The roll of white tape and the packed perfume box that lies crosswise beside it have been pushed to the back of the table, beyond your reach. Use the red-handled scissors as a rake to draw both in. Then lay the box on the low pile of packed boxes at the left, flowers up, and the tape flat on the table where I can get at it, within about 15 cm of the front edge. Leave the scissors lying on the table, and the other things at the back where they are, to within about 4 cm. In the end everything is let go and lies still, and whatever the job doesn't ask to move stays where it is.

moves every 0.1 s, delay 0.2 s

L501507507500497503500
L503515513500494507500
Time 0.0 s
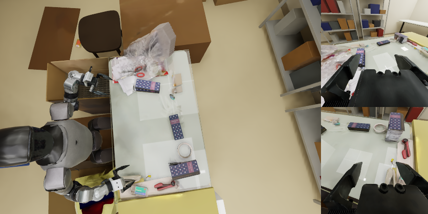C579 R462704195572562532539503408081e391688176 L430682311594525475475499403082e370693288

L505529526500487513491
L507538535500483517491e497494510
L508547543499479521487e502494515
L509551546498478523491
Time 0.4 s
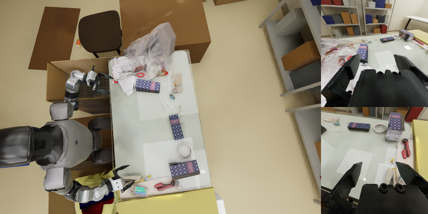C579 R462704195572562532539503408081e391688176 L431689316593534484485496401077e370693289

L509554549498476524488
L508555549499476525492
L506551545499478524490
L504546541499480522493
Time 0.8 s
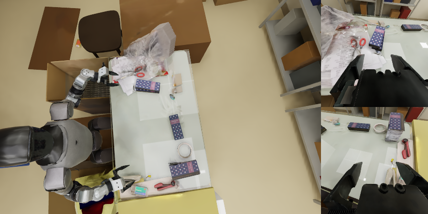C579 R462704195572562532539503408081e391688176 L434707332581558507513493401061e374691295

L502533530500485516494
L500523522500490512500
L500510512501495506500
L501502507501498502500
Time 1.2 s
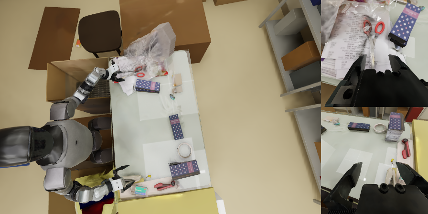C579 R462704195572562532539503408081e391688176 L436722344562576520535496406052e383691300

L502497504
L503496503
L504494503
L504494503
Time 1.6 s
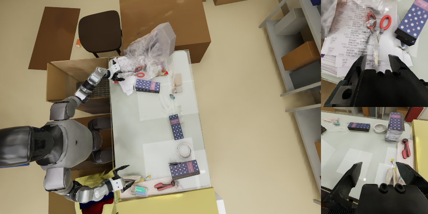C579 R462704195572562532539503408081e391688176 L435725346558579521538497408051e385690301

L503495502
L502496502
L501497502
L501498501
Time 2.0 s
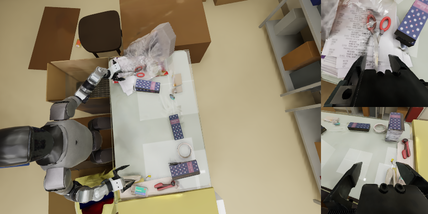C579 R462704195572562532539503408081e391688176 L436724346559578522538498407051e385690301

hold
hold
hold
hold
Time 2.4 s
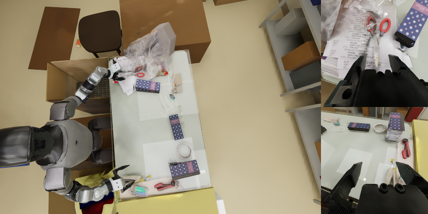C579 R462704195572562532539503408081e391688176 L436723346559578522538498407051e386690301

L500502501500500500493
L502503501500500500493
L503505502
L503505502
L503506501500501501492
L503506501500501501492
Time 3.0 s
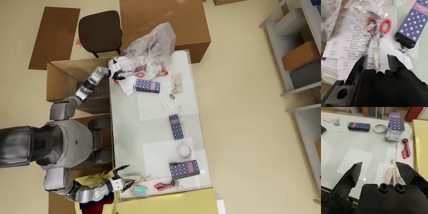C579 R462704195572562532539503408081e391688176 L437724347559577523538498407045e386690301

L503506501
L503505501
L502505501500501500493
L502506501500501500493
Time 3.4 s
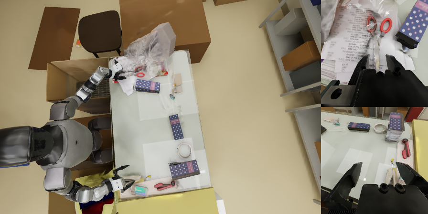C579 R462704195572562532539503408081e391688176 L438726347559578522537498407038e388690302

L503506501
L503505500
L502506500
L502506500
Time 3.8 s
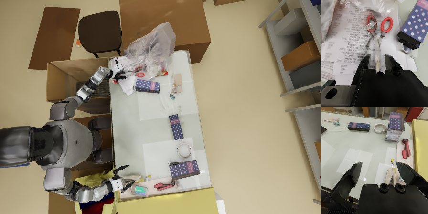C579 R462704195572562532539503408081e391688176 L439727348559577522537498407032e388690302

L502507500
L501507499
L501508498
L501508498
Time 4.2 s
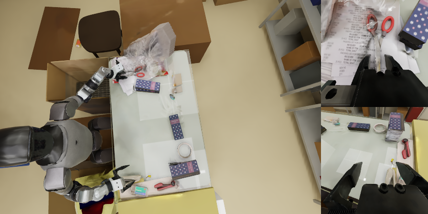C579 R462704195572562532539503408081e391688176 L439728349559577522537498407032e389690302

L501508497
L501508497
L501508497
L501510497
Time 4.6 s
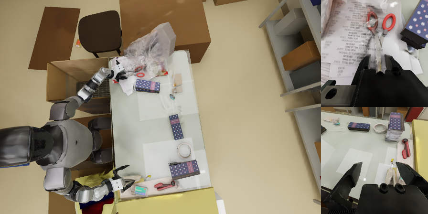C579 R462704195572562532539503408081e391688176 L439730349559577522537499407032e389690302

L500500500500500500500
L500500500
hold
hold
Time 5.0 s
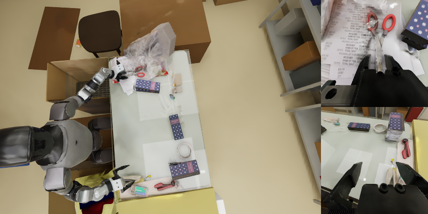C579 R462704195572562532539503408081e391688176 L440730349560577523537499407031e390690302

hold
L500502498500500500493
L500503498500500500493
L500503497500500500472
L500503497499501500475
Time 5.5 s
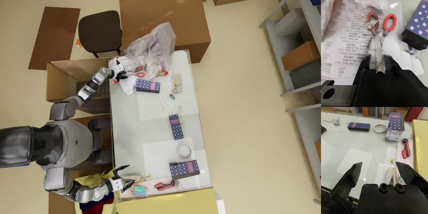C579 R462704195572562532539503408081e391688176 L440730350560577524537500407027e390690302

L500503497499501500488
L500503497499501500488
L500503497499500500488
L500503497
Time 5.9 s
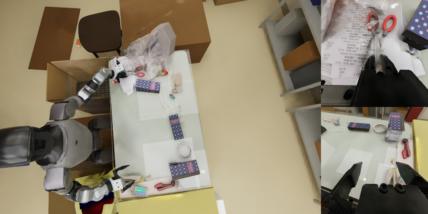C579 R462704195572562532539503408081e391688176 L440730350560576524537501407013e390690301

L500503497
L500503497
L500502498
L500502498
L500502498
L500502498
L500502498
L496500497
L492497496
L485497494
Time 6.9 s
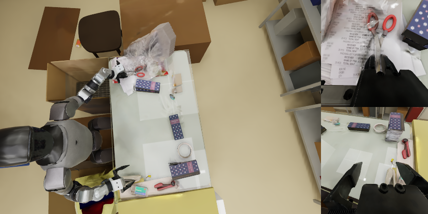C579 R462704195572562532539503408081e391688176 L440731350560576525537501407013e389691301

L479497495
L476496496
L474495496
L475492496
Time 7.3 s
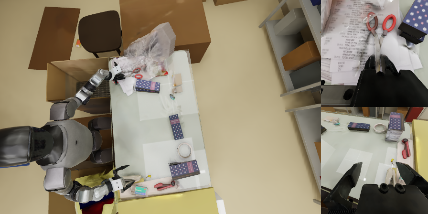C579 R462704195572562532539503408081e391688176 L435730346560577523536500407013e385692299

L476489496
L484478497
L492468499503500499490
L499464500504500498490
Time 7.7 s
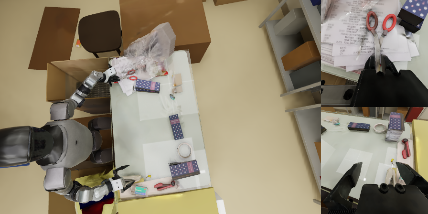C579 R462704195572562532539503408081e391688176 L426730342559578522537498407013e377692296

L500466502504500498490
L500476504503500499490
L500485506503500499490
L500491506503499499490
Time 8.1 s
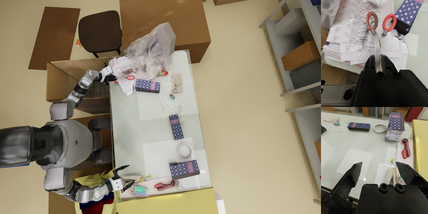C579 R462704195572562532539503408081e391688176 L424721340559578521537497407013e374691296

L500492507504499499490
L500493507504499499490
L500493507504500499490
L500494505503500499490
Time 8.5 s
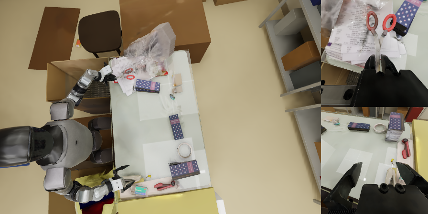C579 R462704195572562532539503408081e391688176 L424720340559578521537497407013e374691297

L500496503
L500497502
hold
hold
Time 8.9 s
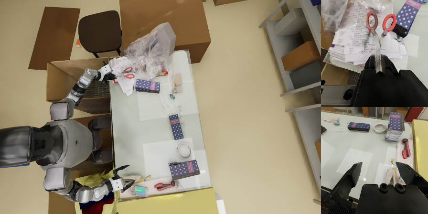C579 R462704195572562532539503408081e391688176 L424719341560577523537499407013e374690297

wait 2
L503500494500506501490
L506500487500512501490
L512501474500523501490
L516501465499530500490
L519500460499535500490
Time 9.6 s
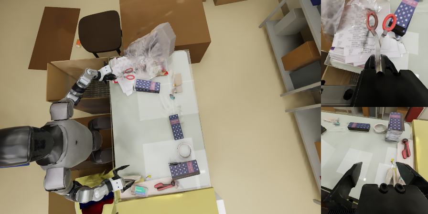C579 R462704195572562532539503408081e391688176 L425718339561577519529501404013e373689298

Re498495494 L520500457498536500490
R499503508499494501500e499492490 L519502455498537500490
R498505518499488502500 L518504454498537501490
R498510532497479503491 L518507453498537501490
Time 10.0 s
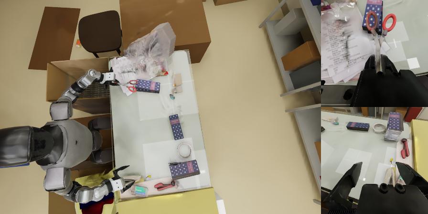C579 R462704195572562531539502408081e391687175 L432717327563577493488501401013e371686300

R496514541495472504491 L519508451498536501490
R495517547494467504489 L520511446499536500490
R494519550494465505493 L521514442499537500490
R493520550494465505491 L523518439500537500490
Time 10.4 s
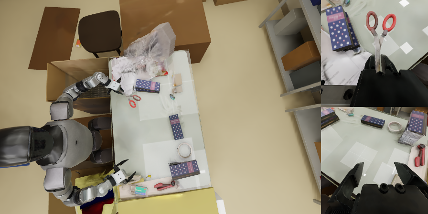C579 R460707206559566547562500422072e396684171 L439719310554577465446500416013e376685304

R492521549493465505493 L523521438501537500490
R491523544492467506491 L521523437501536500490
R492523539492468506494 L520524438500535501490
R494523530494476504493 L515522449500529501490
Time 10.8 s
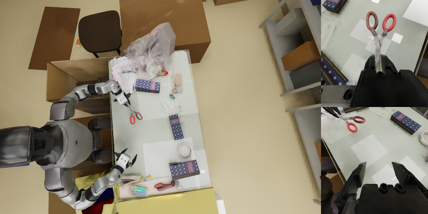C579 R458713225531572562590500456060e410681170 L449723289535576445414503449013e388687304

R497522524496483502500 L510520460501523502490
R499522522498487501494 L504518472501515502490e523499492
R503521521499488499500 L503515477500510501490e517498494
R504520518499489498495 L502513481499507501490
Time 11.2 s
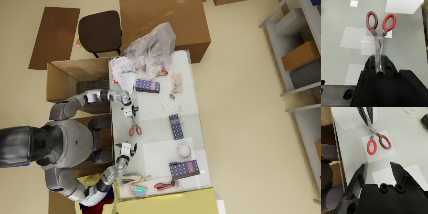C579 R456720236509577564599503483052e421680175 L455730273515576437402503480013e401689300

R505517516500490498500 L504511480498506500490
R505509509500494498500 L504506486499504499490
R505503504 L503502492
R505498501 L503499495
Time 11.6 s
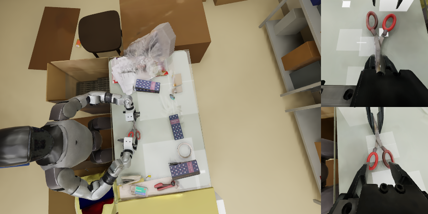C579 R455728242500577564600504496046e425682181 L455735267509577436401501488013e406689299

R506496502 L503498496
R505495502 L503498496
R505496502 L503498496
R504496501 L503498497
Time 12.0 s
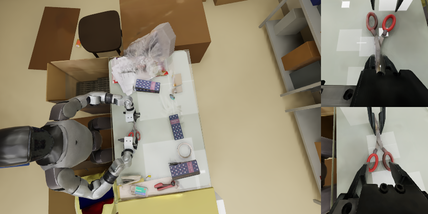C579 R455729242499577564600503497046e425683182 L455736267508577436401502489013e406689298

R504497501 L502498498
R503498501 L502499499
R502498500
hold
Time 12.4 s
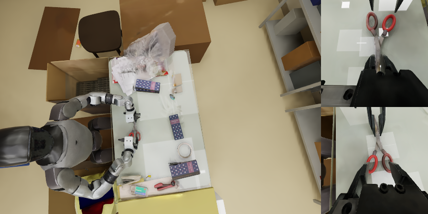C579 R456728243500577564600502498046e426682182 L455735266508577436401502489013e407689298

hold
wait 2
R501503501
R502506502
R502507501
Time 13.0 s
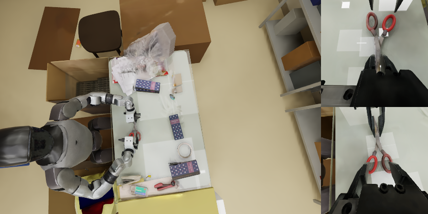C579 R456728243500577564600502498046e426682182 L456735266508577436401502489013e407689298

R501508501499500500493
R501509502499500500493
R501508502
R501508501
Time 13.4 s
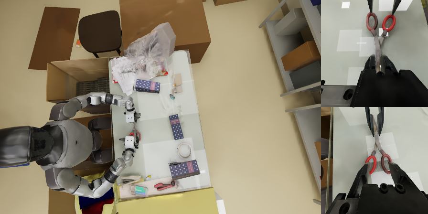C579 R457729244500576564600502497042e426683183 L456735266508577436401502489013e407689298

R500508501
R499509501
R499510500
R499510500
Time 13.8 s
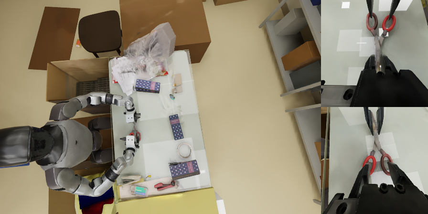C579 R458732244501577564600501497040e426684184 L456735266508577436401502489013e407689298

R498511500
R497511499
R497511499
R497509499
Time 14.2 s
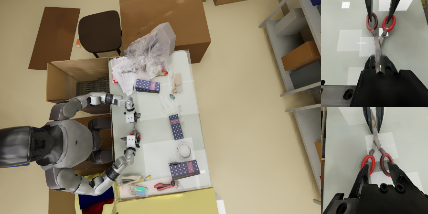C579 R458734244501577564600501497040e426684185 L456735266508577436401502489013e407689298

R497506499
R497505499
R497504499
R497504498
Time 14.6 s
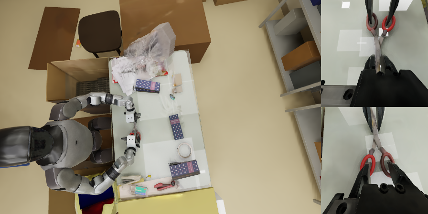C579 R458735245501576565600501497040e426685186 L456735266509577436401502489013e407689298

R497504498
R497504499
R498503499
R500500500500500500500
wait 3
R499500500500500500495 L500499500
L500498500
R499500500500500500461 L500498500
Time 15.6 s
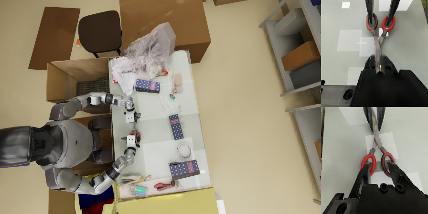C579 R458736245501576565600501498039e426685186 L456735266509577436401502489013e407689298

R499500500500500500463
R500501499500500500468
R500501499500500500468
R500501499500500500468
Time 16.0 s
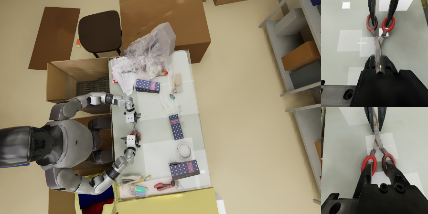C579 R458735245501576565600501498032e426685186 L456735266509576436401503489013e407689298

L499500501500500500528
L499500500500500501528
L499501501500500501521
L499502502500500501505
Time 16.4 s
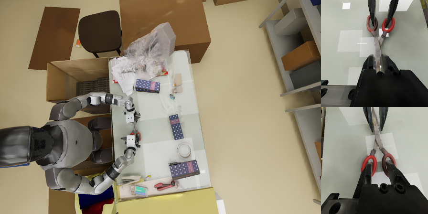C579 R458735245501576565600501498032e426685186 L456734265509576436401503490027e407689298

L499502501
L500501501
hold
L499488506500500500507
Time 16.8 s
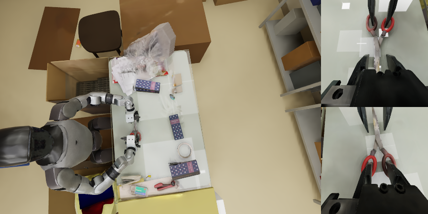C579 R458736245501576565600500498032e426685186 L456735266508576436401502490040e407689298

L499475511500500500507
L495462523500495500517
L491458532499490502514
R501490499499503500490 L487457542499484502523
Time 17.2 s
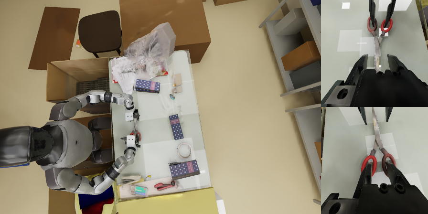C579 R458736245501576565600501498032e426685186 L456729269509577436401502489049e405687301

R502479499499506500490 L486458545498480502517e470473529
R509468497499509497490 L489466538498482501516e475474524
R516460498499509493490 L493473527498486501508
R525458491494508486490 L499485512497492500500
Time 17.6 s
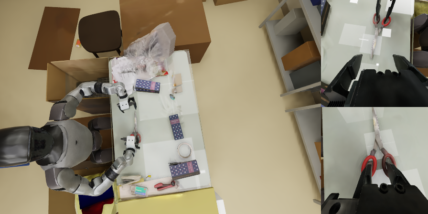C579 R458734242504579561600500493032e425684184 L450716285517578440404499471075e397681309

R532457485490508480490 L500493507499496500500
R540454479485509474490 L501498503
R544453475482510471490 L500500503e498491505
R544455474479511468490 L500500503e498490505
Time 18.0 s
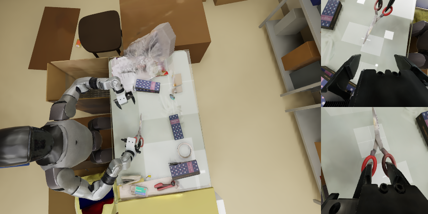C579 R466722236523583550597484482031e428680181 L449711289522577440407498463081e393676313

R539462473478511469490 L500500502
R539465472476509471490
R542466470474508474490 L500500503
R544467469472505479490 L500500502
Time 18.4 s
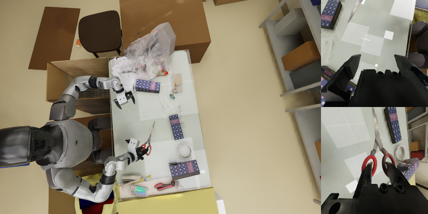C579 R481710226556580523583447480031e434674182 L449711289522576439407497463081e393675314

R545470467470504483490
R544475468468503485490
R541481470468503486490 Le499493503
R537486474471503487490 Le499493503
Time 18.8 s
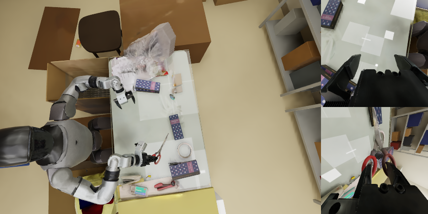C579 R496700214575566492566425499031e441665185 L449711289523577440407498462081e393674314

R534487479474502488490
R527487486481500490490
R522487491486500492490
R514488498493499494490
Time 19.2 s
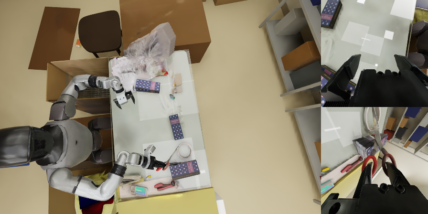C579 R507698204581551470558422523031e445661191 L449711289522577440407497463081e393673315

R510488504497498495490
R507488505500498496490
R507488506500498496490
R506488506500498496490
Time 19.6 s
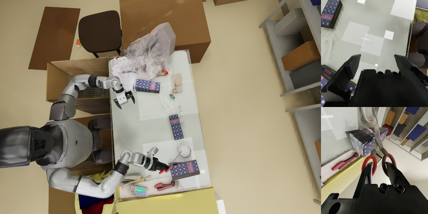C579 R510698202582545465556423530031e445661193 L449711289522577440407497462081e393673315

R506488505500498496490
R505491505500499497490
R503495504
R502497502
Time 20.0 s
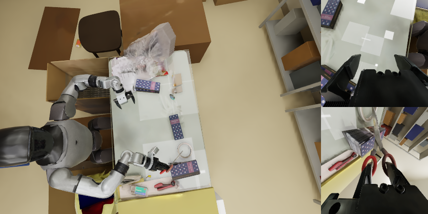C579 R511696202583543465554421531031e445661194 L449711289522577440407497462081e393673315

hold
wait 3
R501505502499499502490
R503510503498499504490
R503514504497499505490
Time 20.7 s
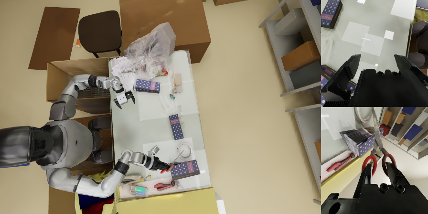C579 R511696203584543466553421531031e446661195 L449711289522577440407498462081e393673315

R502517503497500506490
R493513498498499505490
R485510494498497504490
R477507492499496503490
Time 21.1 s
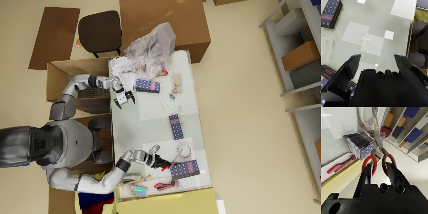C579 R512699206583545466555424534031e446662196 L449711289522577440407498462081e393673315

R474506495499494502490
R472505494500491501490
R469505492501487500490
R466505492501485501490
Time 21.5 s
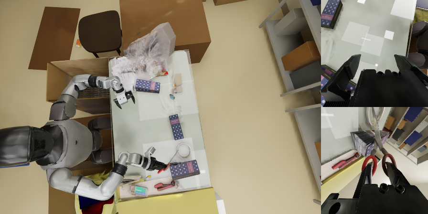C579 R506700202583546470555425538031e444661190 L449711289522577440407498462081e393673315

R465505496501483501490
R465505500502482501490
R464506501502481501490
R465505505502480501490
